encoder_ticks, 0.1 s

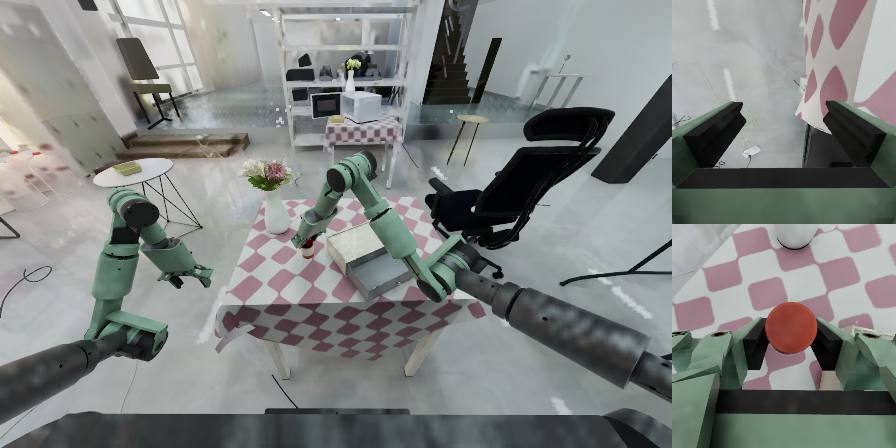R joints 164 -108 -102 -65 17 103 8, 619 100 124, 37 32 -87, 65 -76 -1, 39. L joints 50 80 -89 -109 -32 141 -37, 510 455 31, 4 -2 -100, 3 -100 2, 75. Torso joints 505. Camera 103 -3 615, 78 1 -63, 0 -100 -1
3917,824,882,1305,2242,3216,2140,39,2612,2960,1033,810,1685,3654,1625,75,505

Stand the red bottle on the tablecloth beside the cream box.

3881,823,866,1319,2235,3176,2137,0,2612,2960,1033,810,1685,3655,1625,75,505
